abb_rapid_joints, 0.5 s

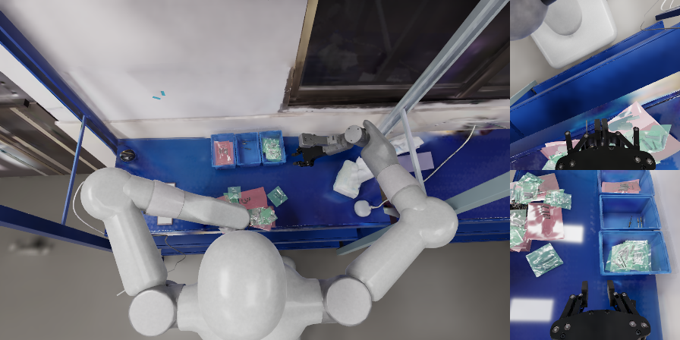R joints 99 51 -121 -70 59 -10 63, 489 -186 112, 2 71 -71, 99 7 10, 28. L joints -110 19 122 -125 5 -12 -57, 221 46 41, -1 0 -100, 39 92 -1, 2. Camera 37 -11 1163, 36 -1 -93, -3 -100 0
T_ROB_R: MoveAbsJ [99.0,50.6,-121.0,-70.1,59.0,-10.3,63.3], vmax, fine, tool0;
T_ROB_R: g_MoveTo 28.2;
T_ROB_L: MoveAbsJ [-109.9,18.6,122.2,-124.9,4.7,-12.1,-57.4], vmax, fine, tool0;
T_ROB_L: g_MoveTo 2.2;

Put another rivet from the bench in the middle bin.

T_ROB_R: g_MoveTo 27.7;
T_ROB_L: MoveAbsJ [-113.7,23.1,118.3,-123.6,-2.7,-13.2,-60.1], vmax, fine, tool0;
T_ROB_L: g_MoveTo 0.0;
